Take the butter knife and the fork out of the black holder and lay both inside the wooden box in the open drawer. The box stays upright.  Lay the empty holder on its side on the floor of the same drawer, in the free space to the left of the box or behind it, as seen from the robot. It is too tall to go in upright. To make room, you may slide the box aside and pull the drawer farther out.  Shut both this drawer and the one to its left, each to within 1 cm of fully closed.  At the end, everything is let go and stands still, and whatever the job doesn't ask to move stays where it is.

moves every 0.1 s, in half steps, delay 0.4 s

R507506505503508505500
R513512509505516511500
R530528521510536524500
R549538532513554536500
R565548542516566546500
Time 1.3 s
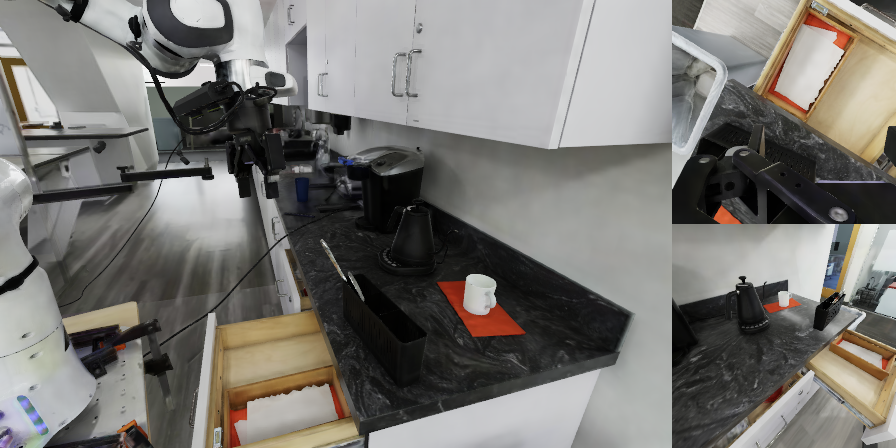C521 R465548391509598482431519570087e362456338

R577554547517572552500
R584560552518574554500
R588562557516574555500
R592564560516574555500
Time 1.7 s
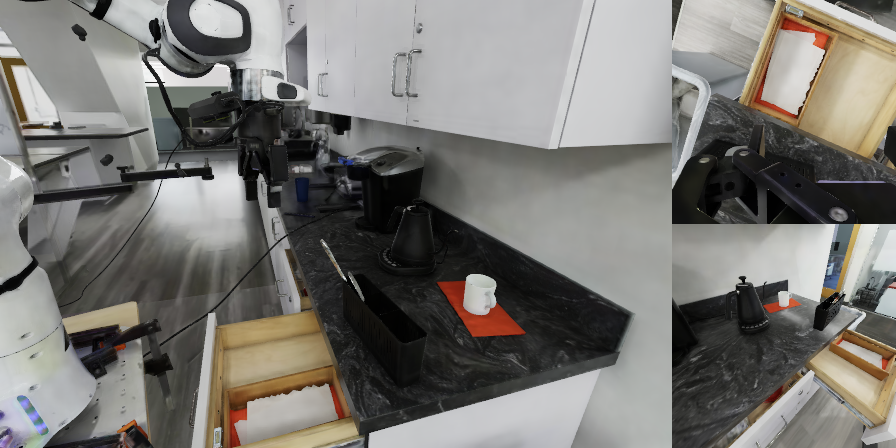C521 R467552393496599488443508582087e370455342

R595564562515572553500
R601568564517572552500
R604570567517572552500
R607572568518572554500
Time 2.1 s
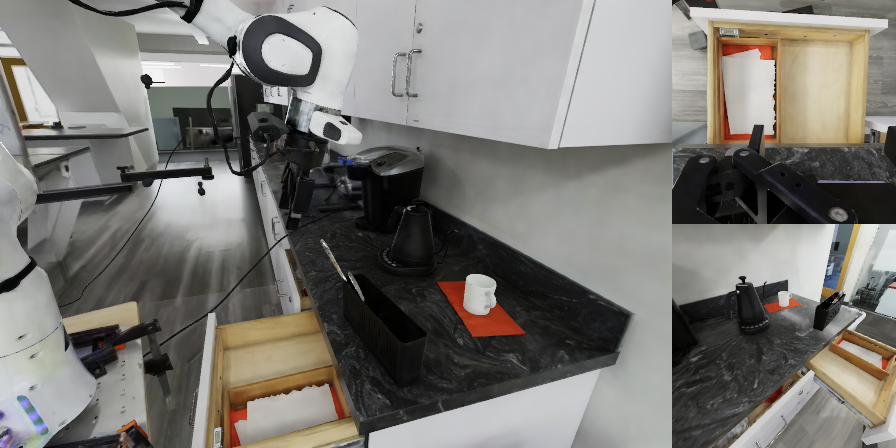C521 R476561400469595506478487597087e394454353

R610574569518572554500
R587578573516562546500
R564582576513552540500
R527568569507532528500
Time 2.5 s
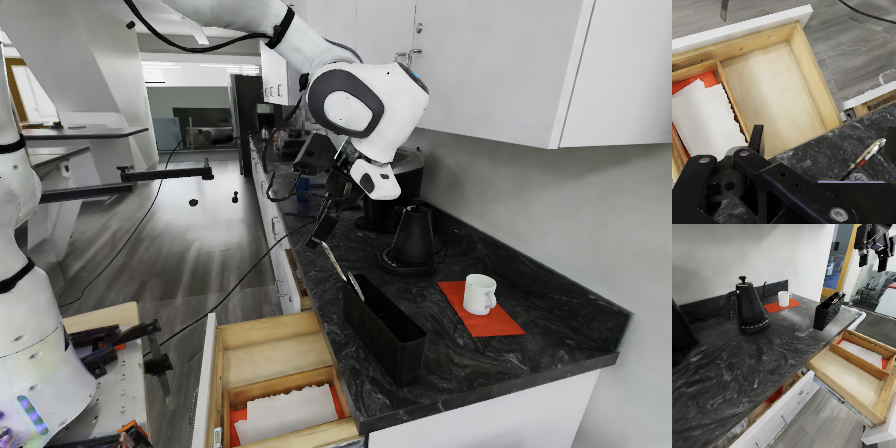C521 R489572409453583530520477595087e417462361

R503550561503518516500
R501522544502508508500
R505502529499506503500
R512492516
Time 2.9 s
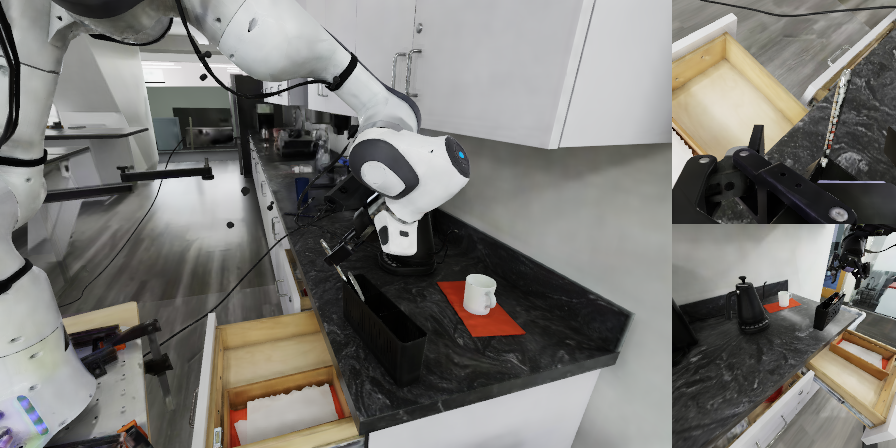C521 R499586418449568552554478581087e435473365

R514490511
R513492509
R511494508
R508494507
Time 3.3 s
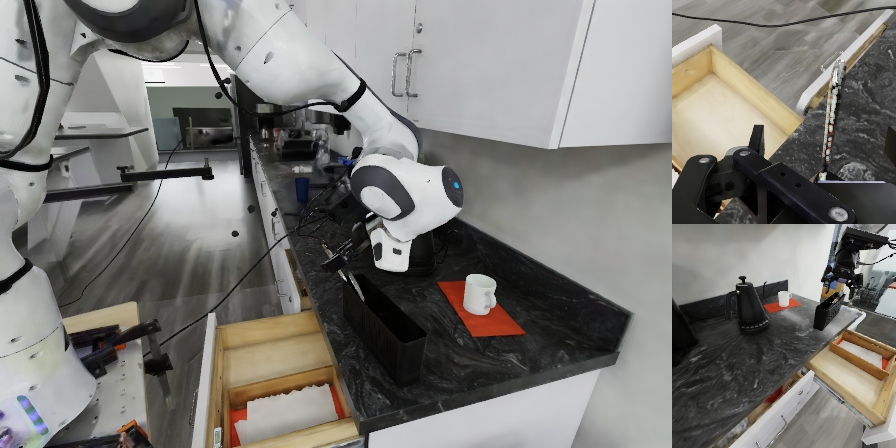C521 R498592424447565555558480579087e439478367

R504496505
R502498504
hold
hold
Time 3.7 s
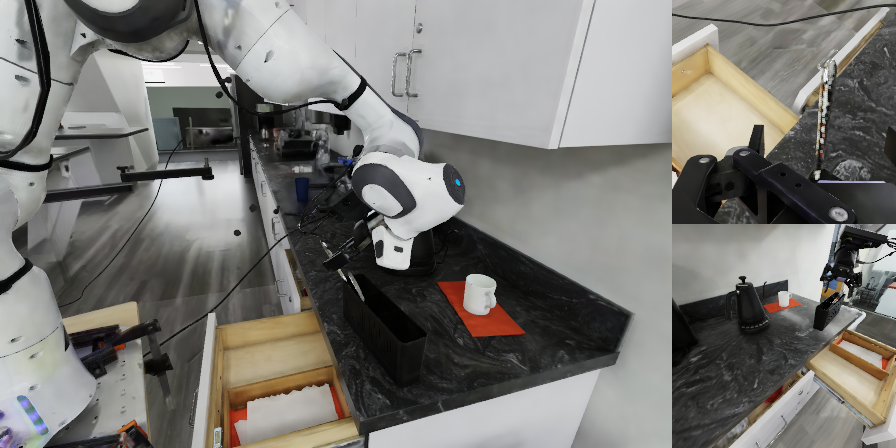C521 R499591424448565556559480578087e439478367

hold
hold
R483516515502500499460
R467532532502500499460
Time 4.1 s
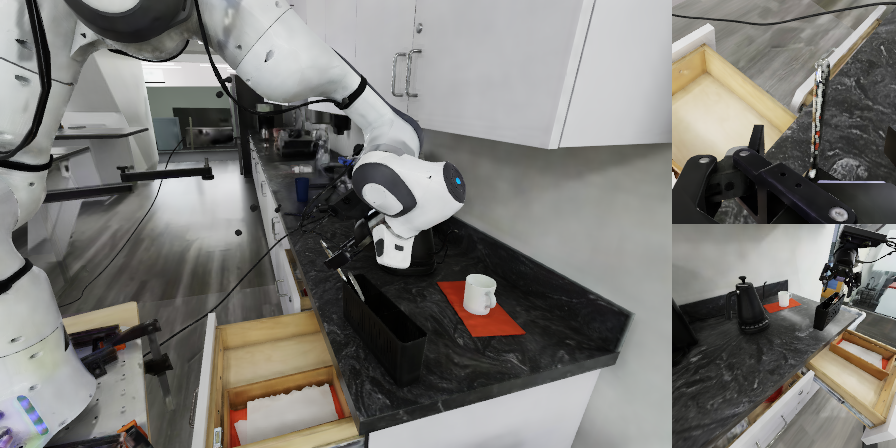C521 R500591425449565556559480578087e439478367

R465530528500498500460
R470524517500498500460
R484514503500498500460
R493508495502500499460
R496506493502500499460
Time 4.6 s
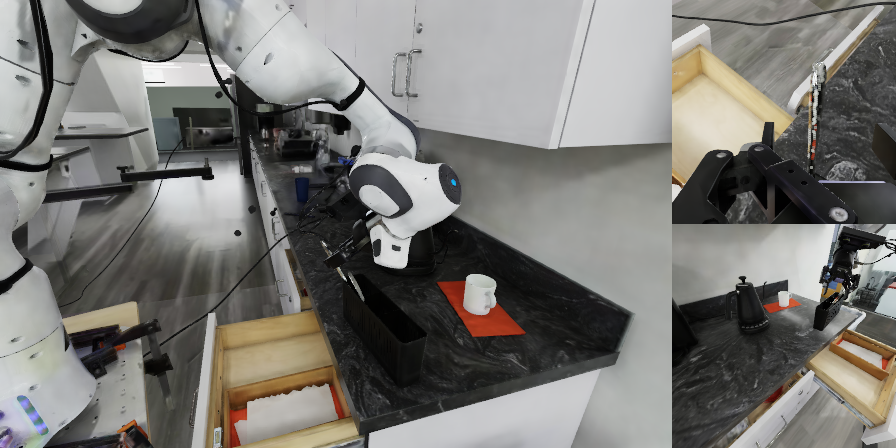C521 R498592428449565556560480578068e439478367

R496506491502500499468
R496504493502500499478
R497502495502500499488
R491482495502498499488
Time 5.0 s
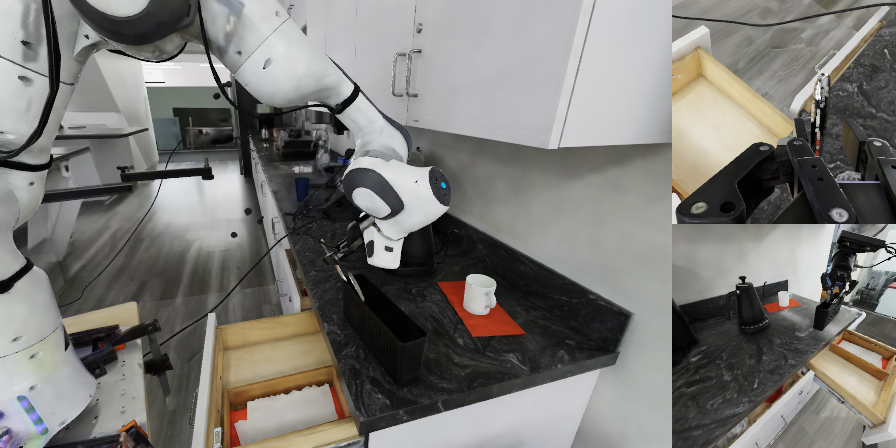C521 R496594430448565556559480578027e438478369

R487462497500498500488
R476412501
R462362505
R446326504497498499490
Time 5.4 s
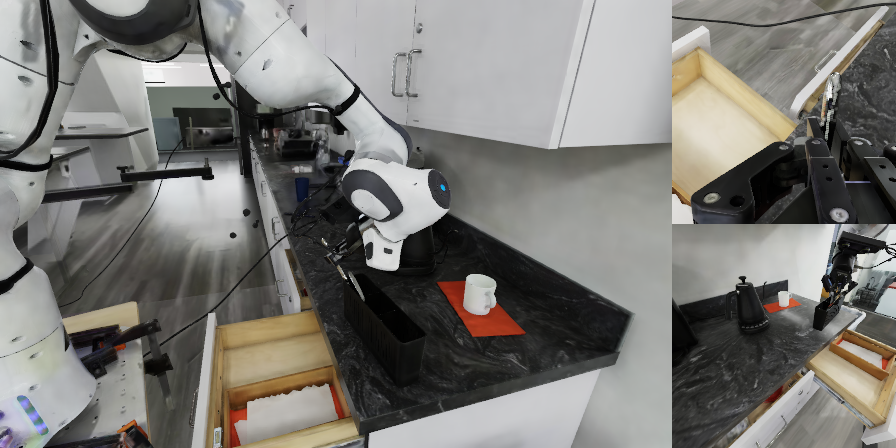C521 R496594429449565556560480578011e438477368

R434308501
R418352478488494495490
R408402458485490492490
R399490430480484486490
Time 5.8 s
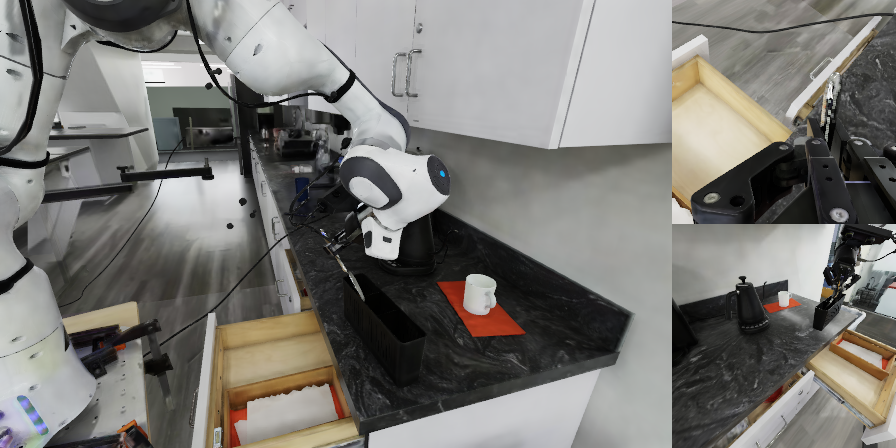C521 R495585430449564557559478577011e434473367

R398556410475480481490
R401602399473478477490
R404622396474476475490
R408624394475474472490
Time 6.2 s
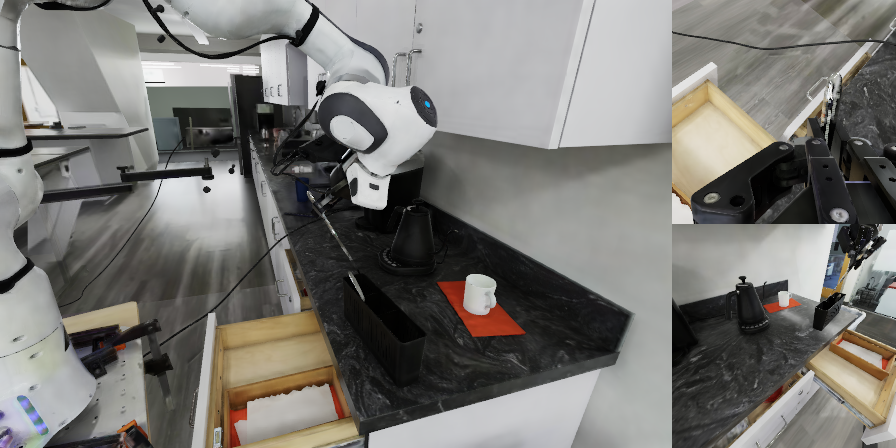C521 R487565428451568554556477580011e419462362

R412620394476474469490
R416618397475472468490
R418616402476470465490
R424622408473464460490
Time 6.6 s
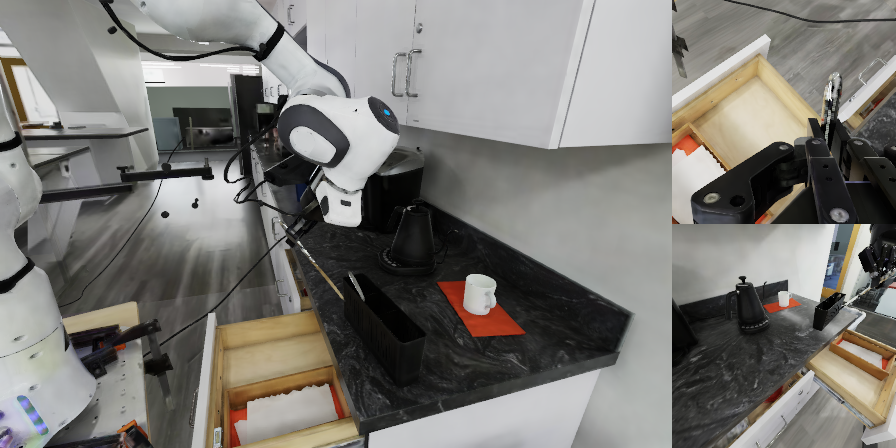C521 R474580414454579540546483587011e411458359

R429626415472460456490
R435630423470454452490
R441638429468450449490
R460648446478454455490
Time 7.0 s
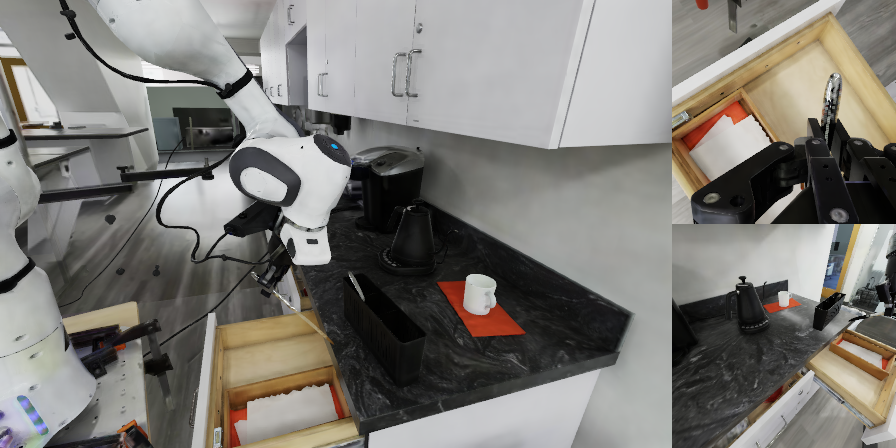C521 R462602398463590524532489594011e407457359

R474658461487464464490
R496638482497476479490
R509620496503484492490
R518582505504492500490
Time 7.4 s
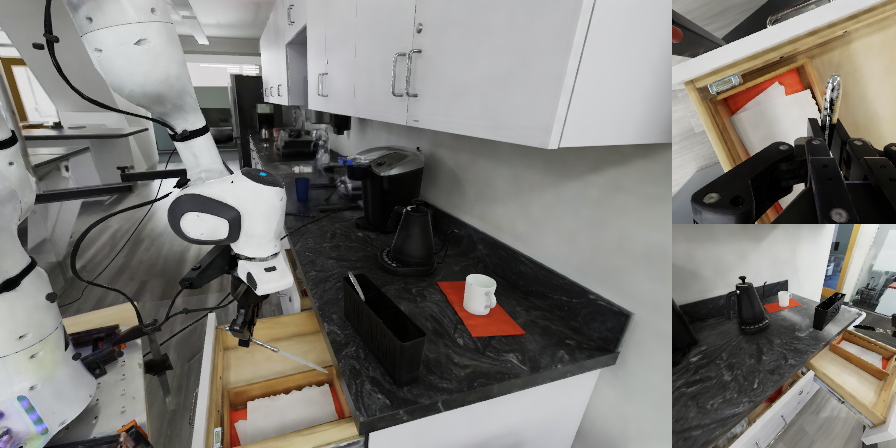C521 R452622384485599503509499600011e410459363

R524550513505496502490
R524526517504496500490
R520512522504496500490
R515508522504496500490
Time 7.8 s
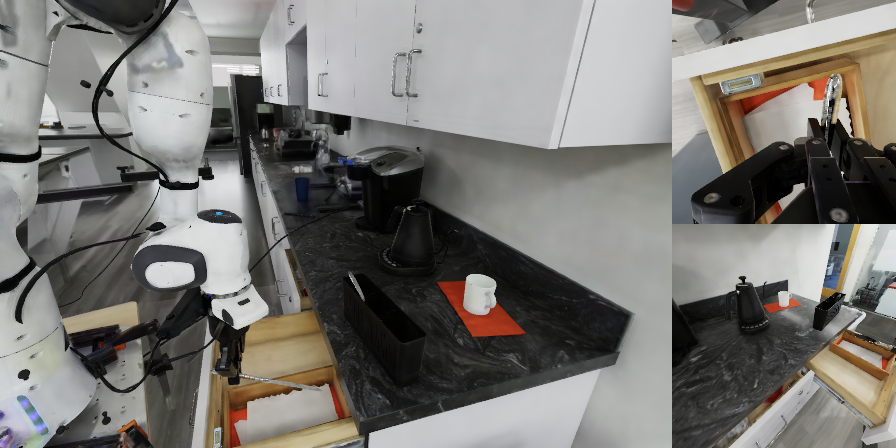C521 R448639379498600498498502600010e428470372

R512506519
R511508513
R505508506
R502506504
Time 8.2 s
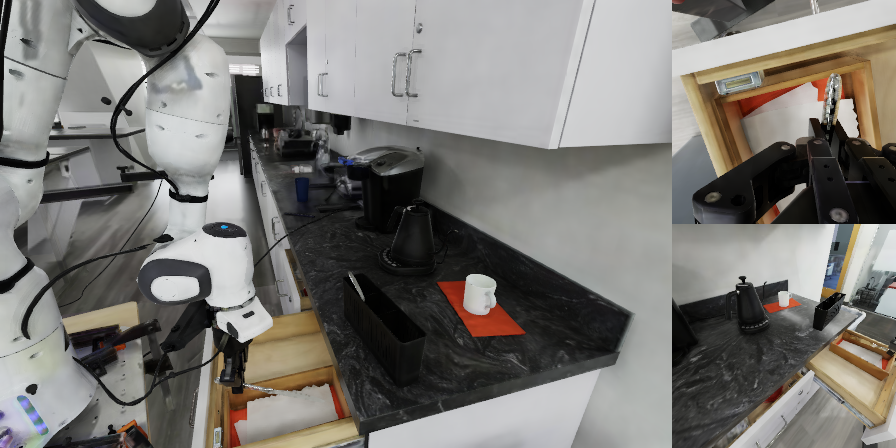C521 R450643379497600499498501600009e434475372

hold
hold
hold
hold
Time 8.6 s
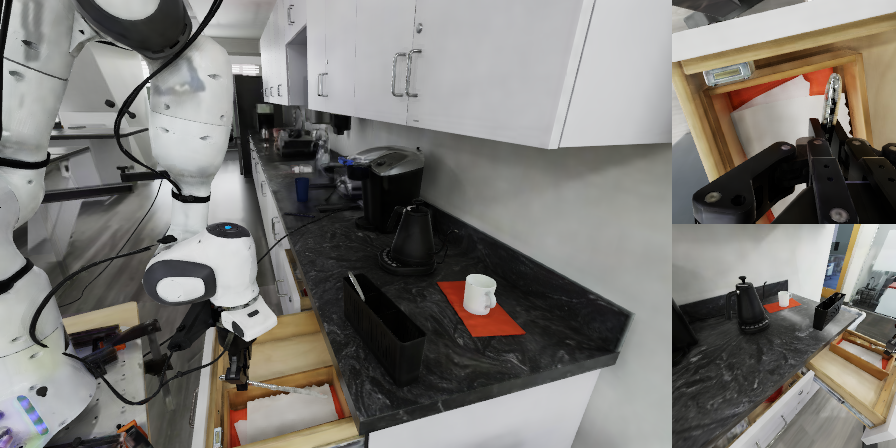C521 R451644380498600500496500600009e435475371

hold
R507510501499500498490
R514524502
R529552504499500494490
R542576504499498489490
R536588500499498485490
R527592496499498480490
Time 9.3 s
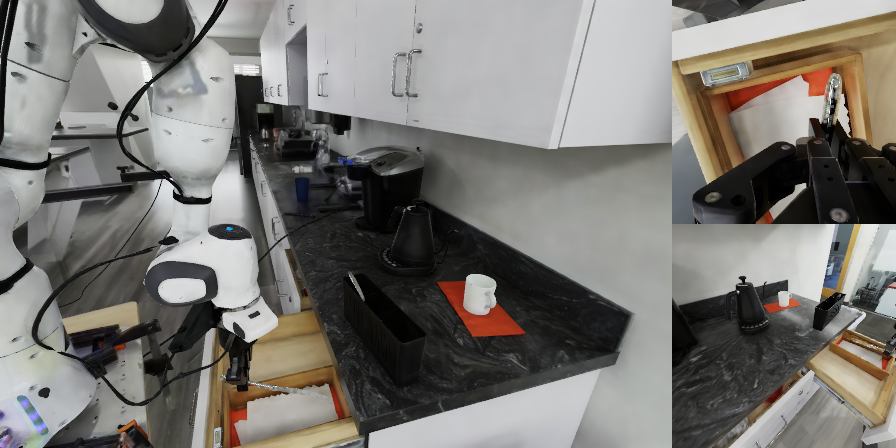C521 R451645381497600500496500600009e436477371

R514582493497498481490
R507568492497498481490
R505546493496498487490
R508526494497500490490
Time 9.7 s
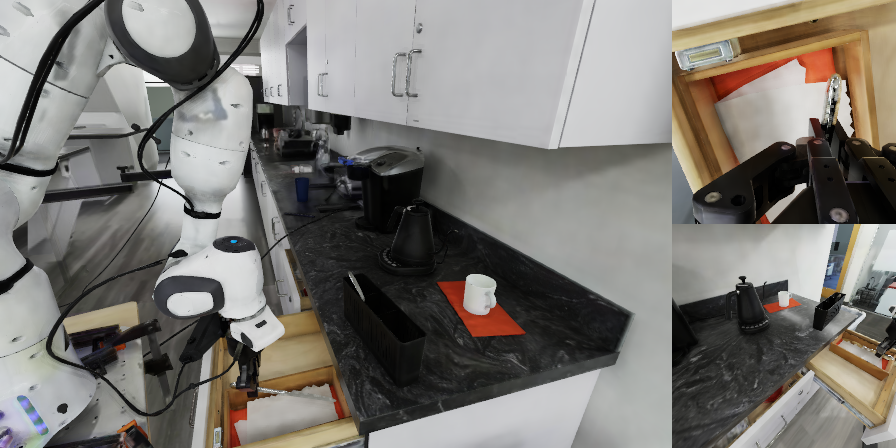C521 R456652382502600501496499600009e443485374

R512510492496500493490
R513500491497500495490
R511498490
R509498491
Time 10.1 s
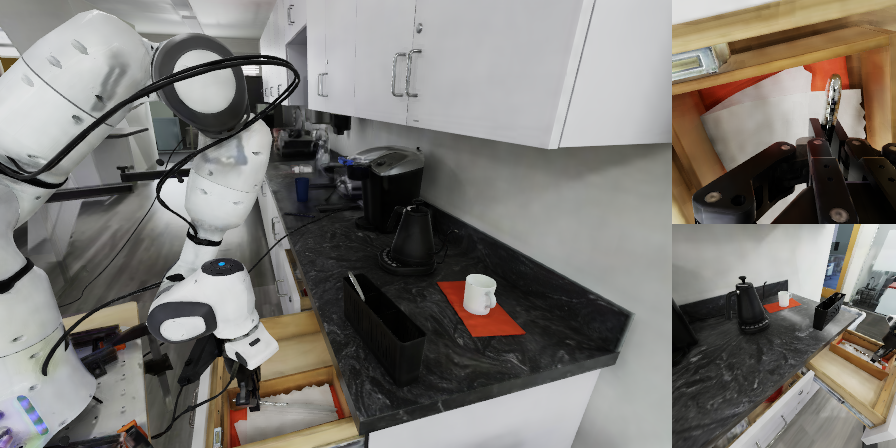C521 R456662382509600502495498600009e450498377

R505498493
R503498496
hold
hold
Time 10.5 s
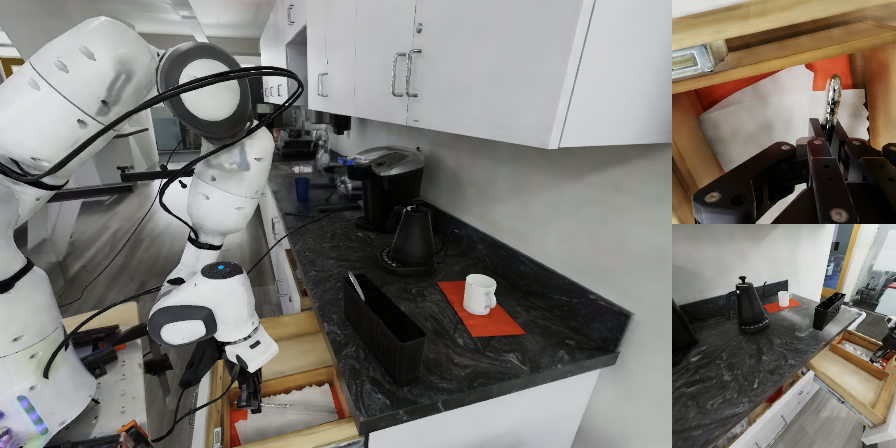C521 R457663382510599502495499600009e451499378

hold
hold
hold
hold
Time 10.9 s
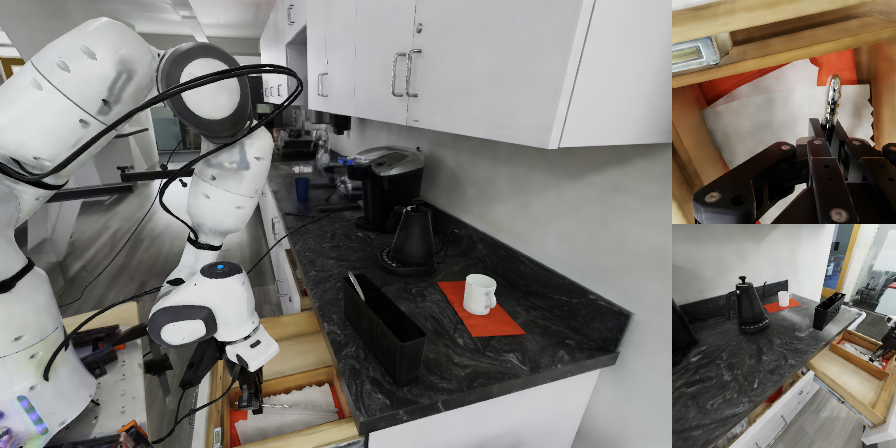C521 R457662382511599501495500600009e451499379

hold
R497480499500502500540
R499458498500502500540
R515410504504506507540
R531364509508512516540
R557330516514520529540
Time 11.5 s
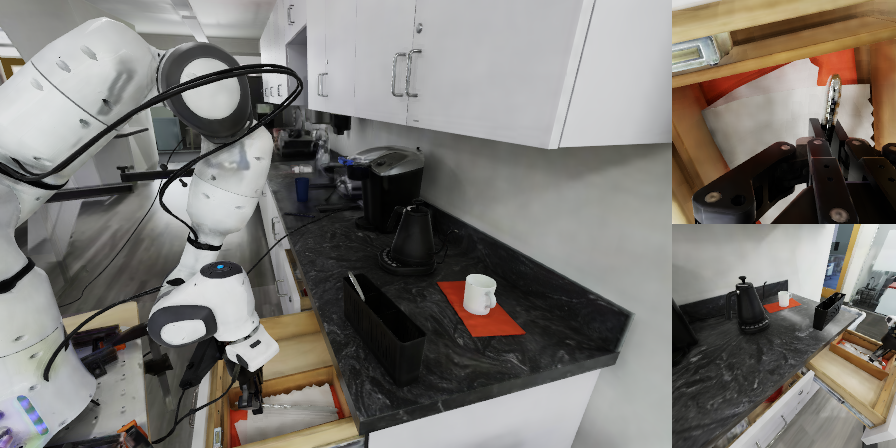C521 R458662382511599501495500600010e450499379

R575308521520526537540
R584298517524528540538
R588302508524528540528
R591314509522528540518
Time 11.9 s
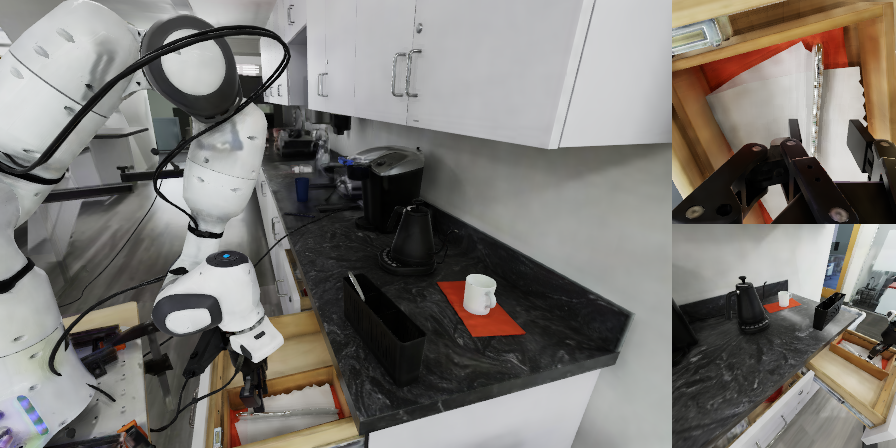C521 R461655383508600502500498600044e445490375

R590328520525528541508
R598342536529530546500
R607350545534532550500
R624364548536538556500
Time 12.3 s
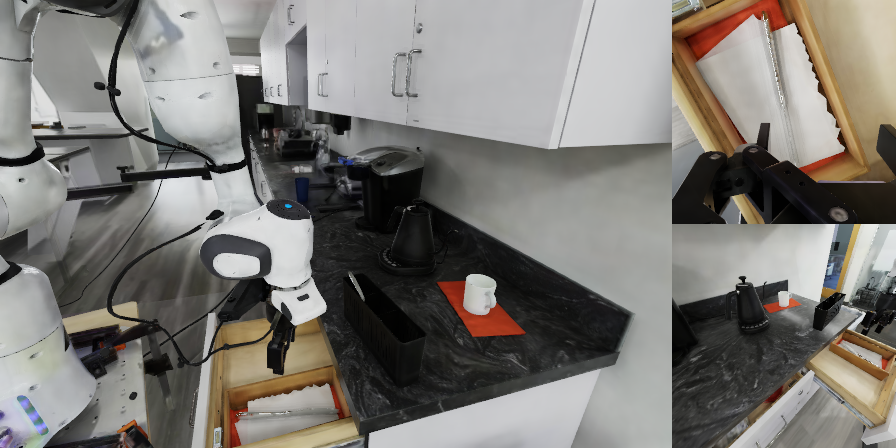C521 R474628386490598514518488598083e429467355

R639378547538544559500
R642406548539544561500
R639428547539542561500
R604480553534532550500
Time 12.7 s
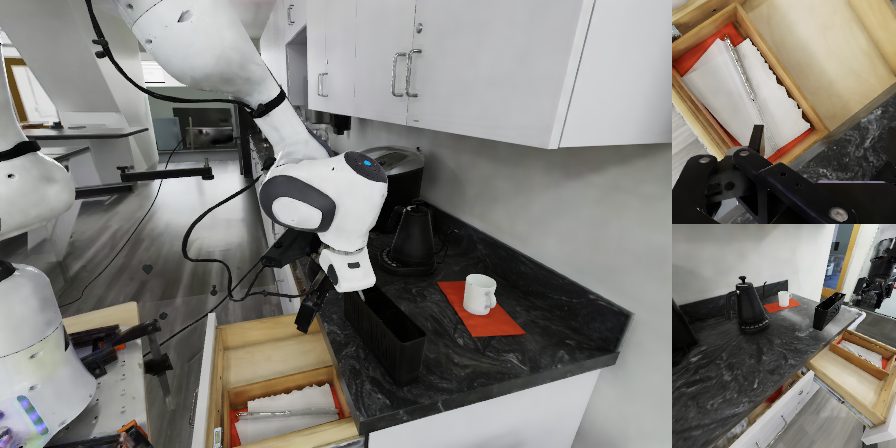C521 R489604390472591530539482591087e423463350

R572522560528524540500
R533544557520512526500
R507548550512506516500
R502522535509500509500
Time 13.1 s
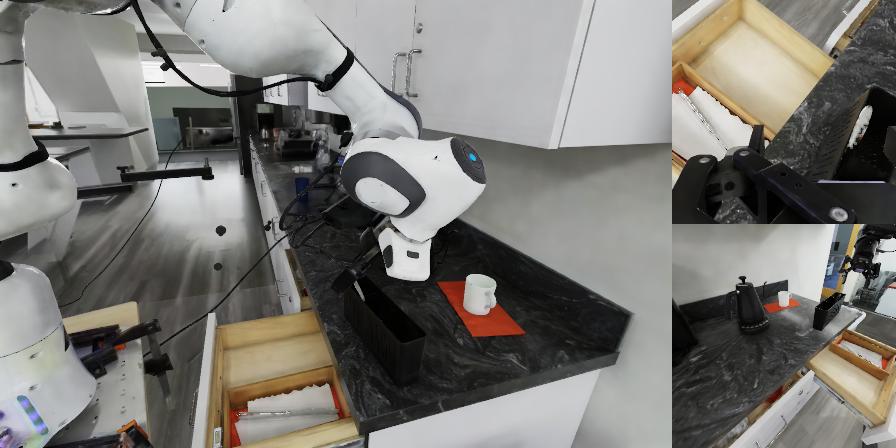C521 R507588397459575552563482575087e435472345

R506500522506500504500
R514484511
R516480505
R513480505
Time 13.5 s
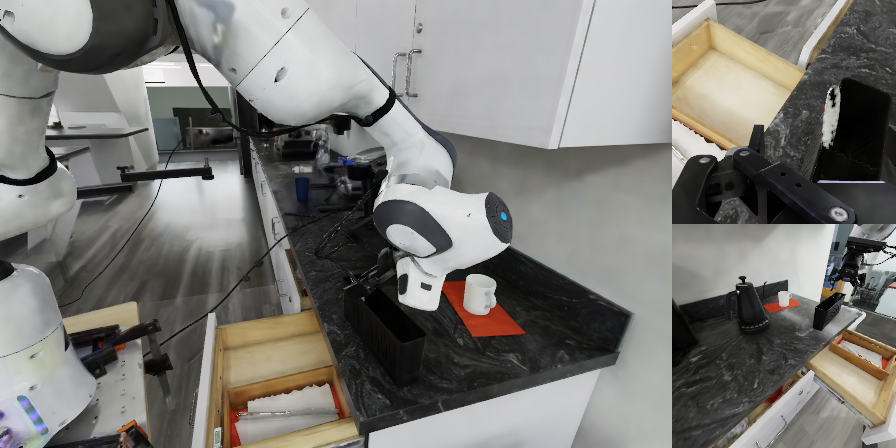C521 R511597404454565561571485569087e446483342

R509482505
R506484504
R501488502
R498492501
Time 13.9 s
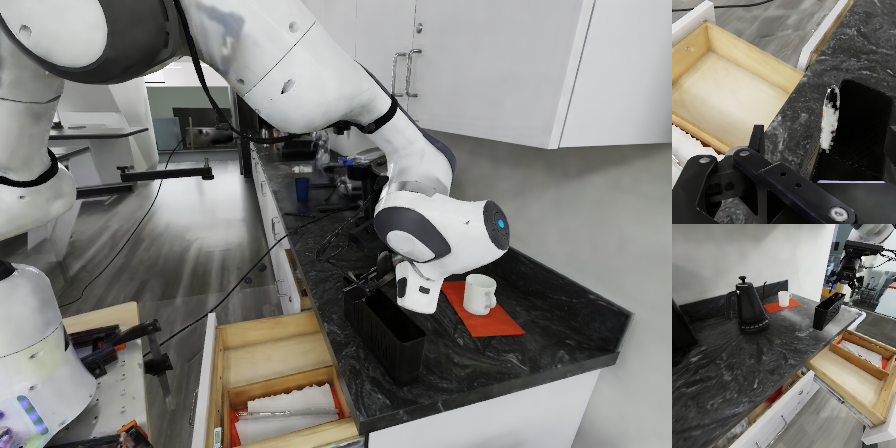C521 R511598405454564561571485569087e447484343

R497496499
hold
hold
hold
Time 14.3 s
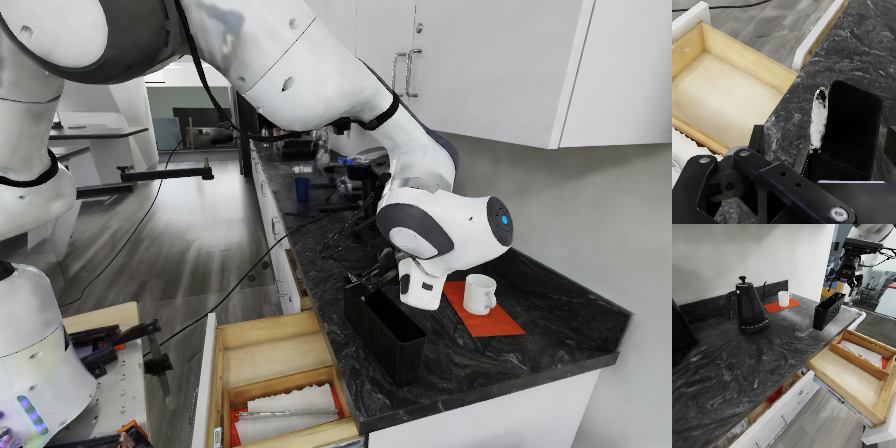C521 R512596406455564562571484568087e447484343

hold
hold
hold
hold
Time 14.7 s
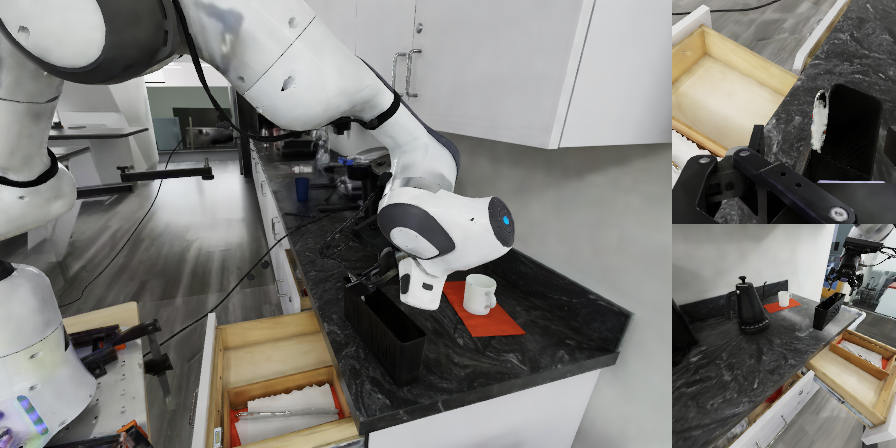C521 R512596405454563563571484568087e447484342

hold
R486518518500502500460
R473536536498502501460
R476536532497502499460
R482532522496502497460
R491520509496502497460
R496510502496502495460
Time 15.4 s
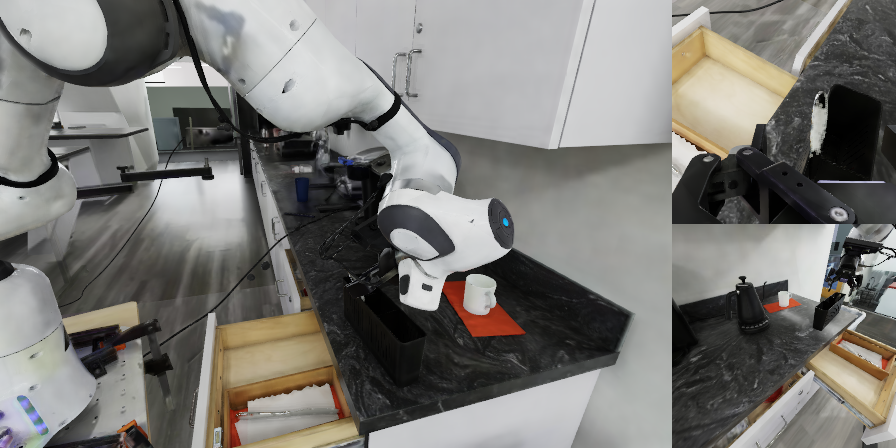C521 R512596407454562563572484568079e448485342

R497508499496502495460
R497508499496502495468
R496506500496502497478
R495502498498502496487
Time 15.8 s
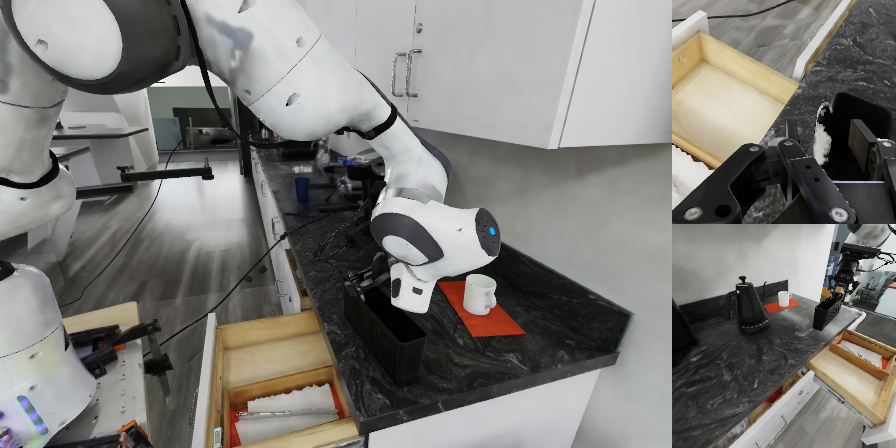C521 R509599410452561563572485568037e449486343

R489484501498500496487
R484464503496500497487
R474412511
R464366518
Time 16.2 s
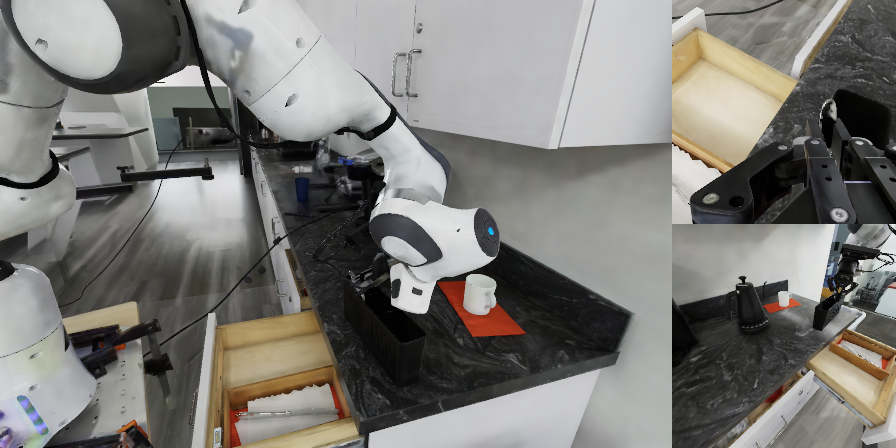C521 R510600410454562563572485568013e448485343

R451328518499498498490
R437310513499496498490
R421346485499490494490
R412390461501484488490
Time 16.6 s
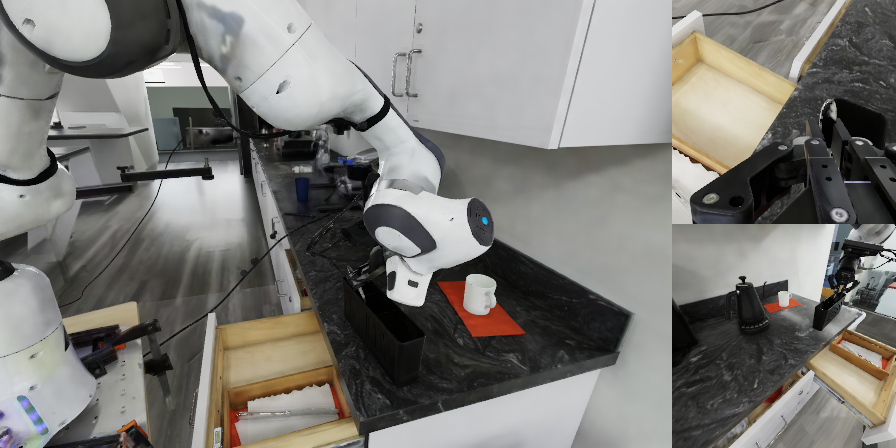C521 R508595412455563563573484567013e445481344

R403472425505476482490
R398536401509468478490
R399584385509464473490
R406612377507462470490
